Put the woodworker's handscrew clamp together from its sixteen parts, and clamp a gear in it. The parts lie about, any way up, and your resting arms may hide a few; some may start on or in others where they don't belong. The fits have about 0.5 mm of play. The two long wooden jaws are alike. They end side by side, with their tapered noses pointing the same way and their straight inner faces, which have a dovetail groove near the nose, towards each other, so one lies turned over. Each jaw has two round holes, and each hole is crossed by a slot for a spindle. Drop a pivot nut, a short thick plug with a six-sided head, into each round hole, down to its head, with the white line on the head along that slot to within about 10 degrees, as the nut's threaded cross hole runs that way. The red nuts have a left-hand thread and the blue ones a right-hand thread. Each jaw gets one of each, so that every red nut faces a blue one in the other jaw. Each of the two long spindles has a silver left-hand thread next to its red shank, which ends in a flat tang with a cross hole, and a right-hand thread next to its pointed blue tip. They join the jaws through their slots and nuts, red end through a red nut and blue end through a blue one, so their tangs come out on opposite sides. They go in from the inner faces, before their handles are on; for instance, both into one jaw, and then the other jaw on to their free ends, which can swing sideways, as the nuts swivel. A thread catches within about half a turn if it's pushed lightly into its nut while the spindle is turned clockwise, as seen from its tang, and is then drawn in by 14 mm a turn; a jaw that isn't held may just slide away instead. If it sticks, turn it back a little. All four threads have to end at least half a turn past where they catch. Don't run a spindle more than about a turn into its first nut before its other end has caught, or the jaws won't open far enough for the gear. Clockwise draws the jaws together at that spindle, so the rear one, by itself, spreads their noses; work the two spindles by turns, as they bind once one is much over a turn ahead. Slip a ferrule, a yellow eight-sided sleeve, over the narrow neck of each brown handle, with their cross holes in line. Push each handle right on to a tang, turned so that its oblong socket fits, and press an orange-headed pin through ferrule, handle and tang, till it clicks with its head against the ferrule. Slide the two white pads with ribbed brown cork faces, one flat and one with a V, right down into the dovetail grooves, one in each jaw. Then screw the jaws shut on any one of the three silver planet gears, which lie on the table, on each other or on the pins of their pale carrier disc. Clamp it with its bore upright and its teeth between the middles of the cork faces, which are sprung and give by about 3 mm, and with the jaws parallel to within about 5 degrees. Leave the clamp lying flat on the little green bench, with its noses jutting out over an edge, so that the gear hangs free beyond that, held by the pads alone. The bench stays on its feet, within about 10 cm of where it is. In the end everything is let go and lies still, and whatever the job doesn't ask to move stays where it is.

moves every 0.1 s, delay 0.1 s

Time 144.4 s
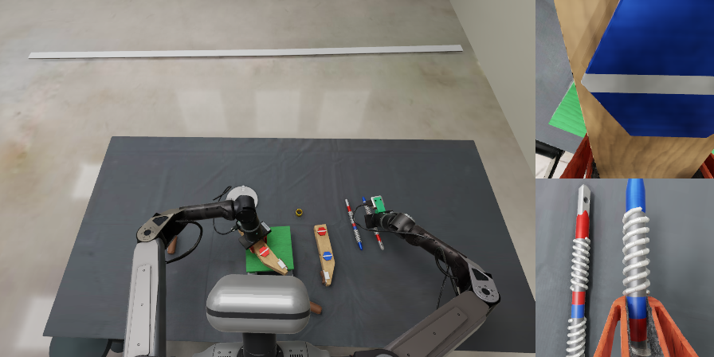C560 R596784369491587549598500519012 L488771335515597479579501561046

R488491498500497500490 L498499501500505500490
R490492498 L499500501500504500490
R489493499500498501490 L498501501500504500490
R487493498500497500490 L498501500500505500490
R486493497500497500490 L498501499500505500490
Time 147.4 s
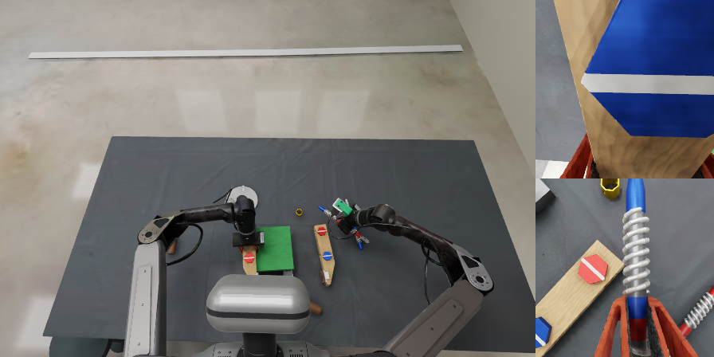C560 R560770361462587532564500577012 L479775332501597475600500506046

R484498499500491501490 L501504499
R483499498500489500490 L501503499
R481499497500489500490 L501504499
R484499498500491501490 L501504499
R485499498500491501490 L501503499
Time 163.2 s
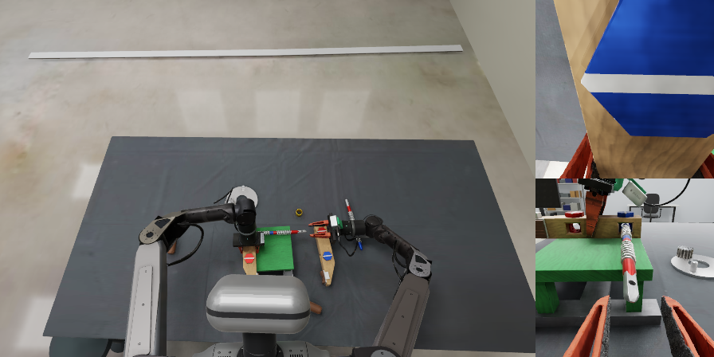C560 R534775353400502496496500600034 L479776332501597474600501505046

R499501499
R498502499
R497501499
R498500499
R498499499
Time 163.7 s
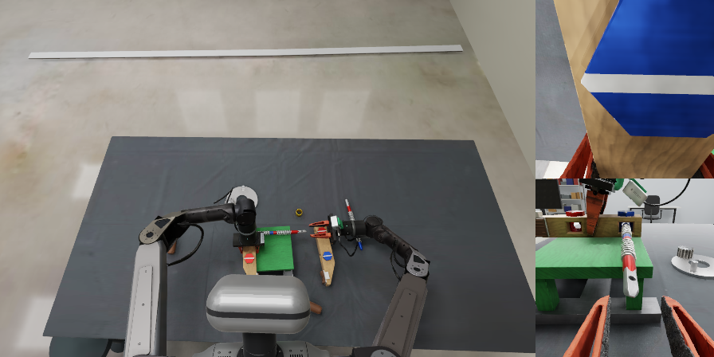C560 R535776353400501495495500600034 L479776332501597474600501505046

R498499499
R498499499
R498499499
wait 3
R496499499500500501492
R492499498500500501492
R490500497
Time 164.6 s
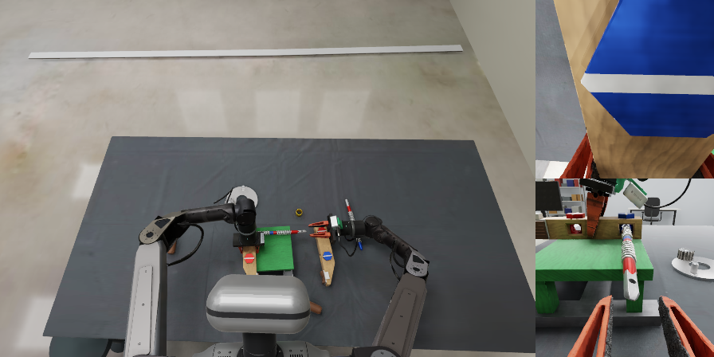C560 R534775353400500495495500600029 L479776332501597474600501505046

R492500498
R494500499
R494500499
R493500499
R494500500
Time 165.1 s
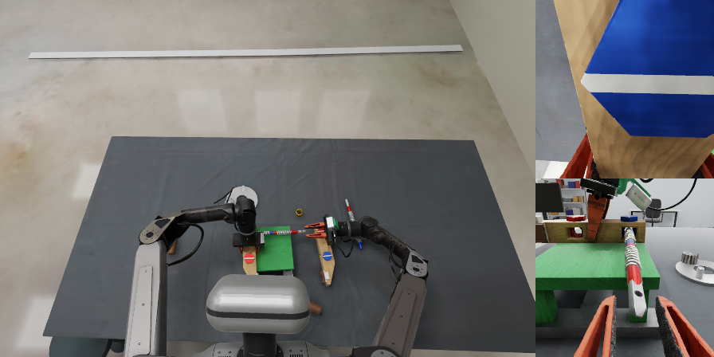C560 R530775352400500495495500600027 L479776332501597474600501505046

R495501500
R495501500
R494501499
R495500500
R496500500
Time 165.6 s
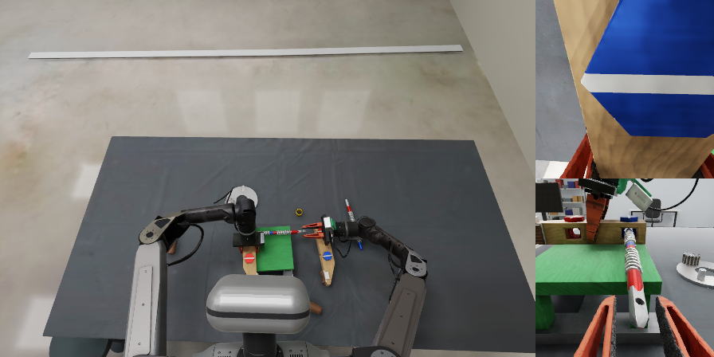C560 R528775352400500495495500600027 L479776332501597474600501505046

R496501500
R496501500
R496500500
R497500500
R497501500
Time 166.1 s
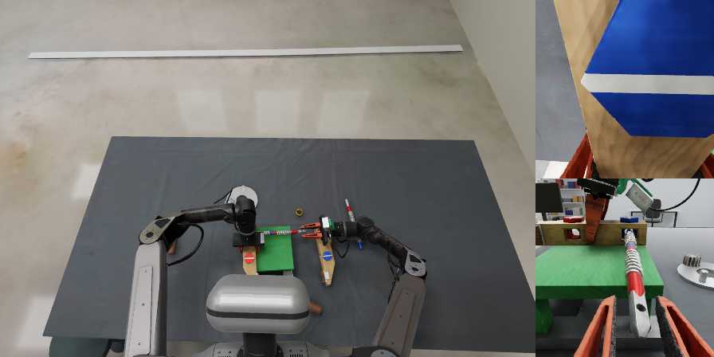C560 R526775352400499495495500600027 L479776332501597474600501505046

R497501500
R497501500
R496501500
R496501500
R496500500
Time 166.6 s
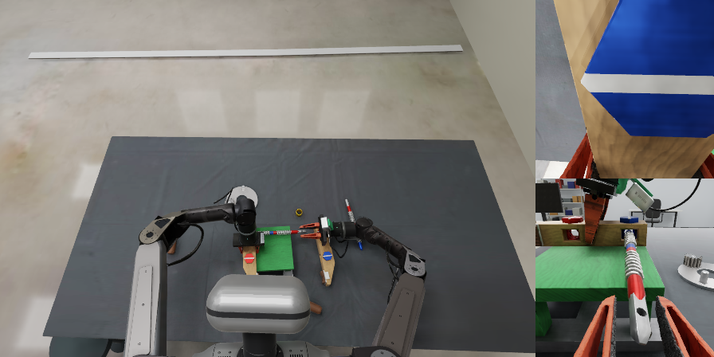C560 R525775352400500495495500600027 L479776332501597474600501505046

R497500499
R498501500
hold
hold
R500501500500500499474
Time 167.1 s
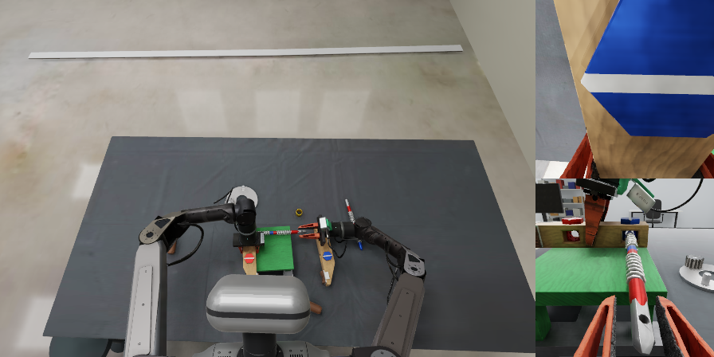C560 R524775351400499494494500600027 L479776332501597474600501505046

R500501500500500499474
R500500501500500499488
R500500500500500499489
R500501500500500500489
hold
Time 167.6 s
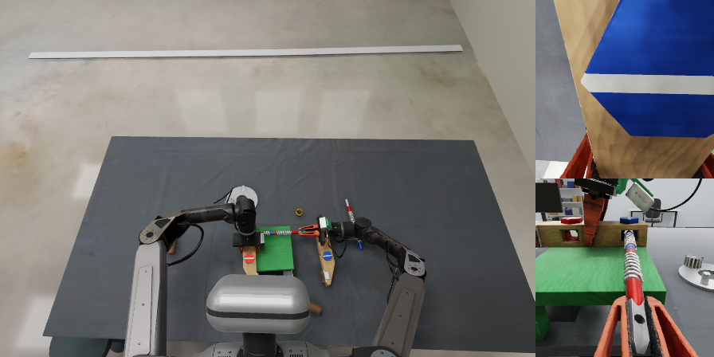C560 R524775352400500495495500600012 L479776332501597474600501505046

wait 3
R500494500501500498490 L500500499500500498490
R500489501501500495490 L500499499501500496490
R501489501501500495490 L499499499501499496490
R500487501502500495490 L500499500501499495490
R499484501501500495490 L500499500500499495490
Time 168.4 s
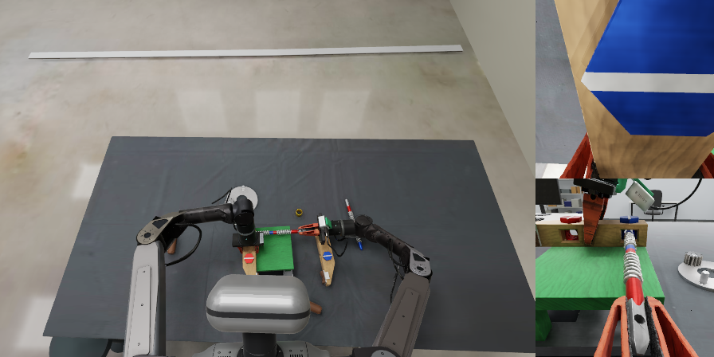C560 R524773352400505495495500600012 L479776332504597475600498505046

R500487500501500496490 L500499500500499496490
R499486500501500497490 L500498500500499495490
R500483500501500496490 L500498500500499494490
R503485502502500497490 L500498500500499495490
R504484502502500497490 L500498500500499496490
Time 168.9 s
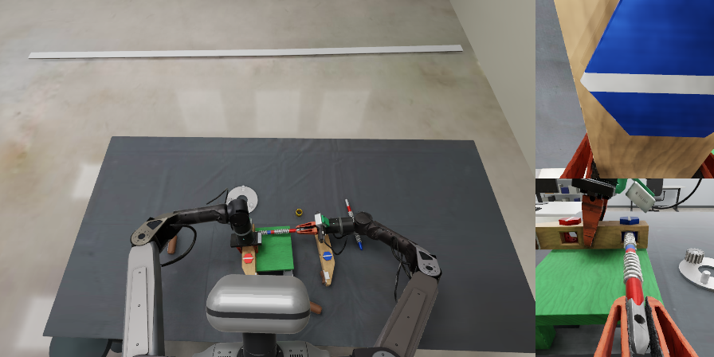C560 R522768351401514495495500600012 L478776332510596475599491505046

R502483501500501496490 L500498500500499495490
R502483501501500497490 L500499500500499496490
R503483501501500497490 L500498500500499496490
R501482501500500497490 L500498500500499495490
R501482501501500497490 L500498500500499495490
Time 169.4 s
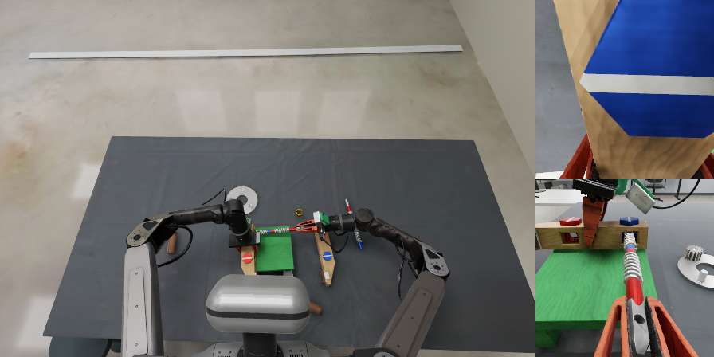C560 R522764351402521495495500600012 L478776332516596475599485505046

R498486500 L500498500500499495490
R496491500 L499498500500499496490
R495494499 L500498500501499496490
R494495499 L500498500
R492496499 L500498500
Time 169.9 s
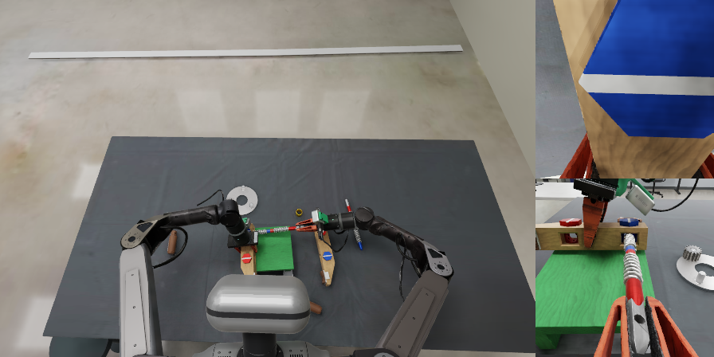C560 R521762351403524496495499600012 L478775332522595476598479505046

R493496499 L499498501
R492496498 L499498500
R493496498
R492496498
R494496498
